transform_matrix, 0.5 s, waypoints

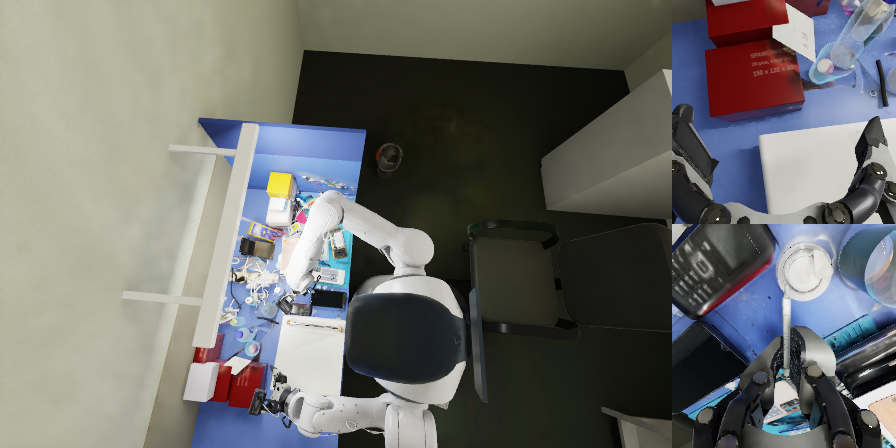R 396 -112 39, 12 17 -98, 81 -59 -1, 5. L 456 244 191, 80 -11 -59, -15 -99 -2, 121. Camera 212 -44 1329, 3 -30 -95, -100 -9 -1
right matrix: 0.580 0.807 0.115 0.396 0.788 -0.591 0.172 -0.112 0.207 -0.009 -0.978 0.039; gripper: 0.005
left matrix: 0.586 -0.148 0.797 0.456 -0.100 -0.989 -0.110 0.244 0.804 -0.015 -0.594 0.191; gripper: 0.121

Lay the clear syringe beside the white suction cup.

right matrix: 0.571 0.812 0.118 0.402 0.795 -0.583 0.167 -0.107 0.205 -0.001 -0.979 0.023; gripper: 0.000
